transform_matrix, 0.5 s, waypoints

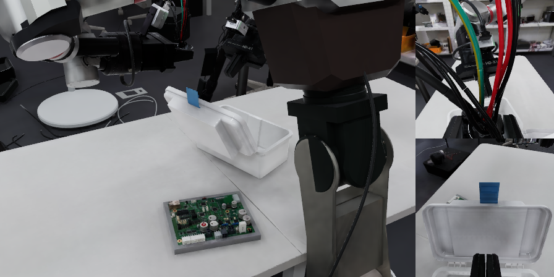R 249 19 265, -28 79 -54, 94 33 0, 0. L 247 150 339, 4 -99 -16, -100 -4 0, 35. Camera -630 563 691, 75 -41 -52, -48 -88 0
right matrix: -0.182 0.942 -0.280 0.249 0.513 0.334 0.791 0.019 0.839 0.001 -0.544 0.265; gripper: 0.000
left matrix: 0.008 -0.999 0.041 0.247 -0.156 -0.042 -0.987 0.150 0.988 0.002 -0.156 0.339; gripper: 0.035

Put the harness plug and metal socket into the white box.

right matrix: -0.107 0.970 -0.219 0.247 0.361 0.243 0.900 0.037 0.926 0.017 -0.376 0.300; gripper: 0.054
left matrix: 0.009 -0.999 0.041 0.246 -0.155 -0.042 -0.987 0.150 0.988 0.002 -0.155 0.340; gripper: 0.024
